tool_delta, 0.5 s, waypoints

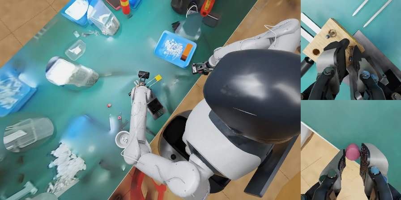R 385 1154 453, -20 98 -2, -10 0 100, 21. L -26 1112 316, 7 90 42, 99 0 -16, 4. Camera 1179, 1 98 20, 100 -1 0

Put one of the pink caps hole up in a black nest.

R507500482500504500488 L501500498500500500511
